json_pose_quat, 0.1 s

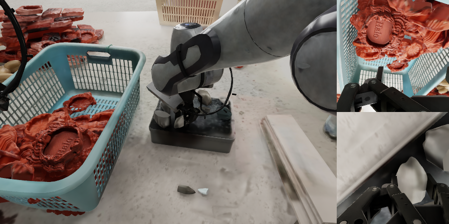R 590 -45 99, 0 0 -100, 82 58 0, 44. L 344 366 390, 47 1 -88, -2 100 0, 88. Camera -4 36 672, 75 -4 -66, -5 -100 0
{"right": {"position": [0.590, -0.045, 0.099], "rotation": [0.000, 0.460, 0.888, -0.001], "gripper": 0.044}, "left": {"position": [0.344, 0.366, 0.390], "rotation": [0.242, -0.008, 0.970, 0.003], "gripper": 0.088}}

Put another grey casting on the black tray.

{"right": {"position": [0.588, -0.047, 0.101], "rotation": [-0.002, 0.462, 0.887, -0.002], "gripper": 0.004}}
